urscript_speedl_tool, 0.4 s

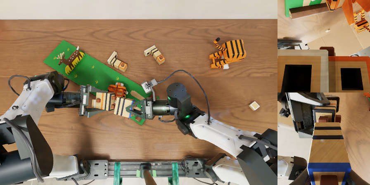R -29 614 150, -97 24 3, 23 90 37, 31. L -126 620 180, 91 40 8, 10 -40 91, 63. Camera 784, 0 95 33, 100 0 0

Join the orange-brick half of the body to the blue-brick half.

speedl(in_tool([-0.001, 0.000, 0.001, 0.00, 0.00, 0.00]), a=5) # right
rq_move(255) # right
speedl(in_tool([0.000, 0.000, 0.001, -0.01, -0.01, 0.00]), a=5) # left
rq_move(192) # left
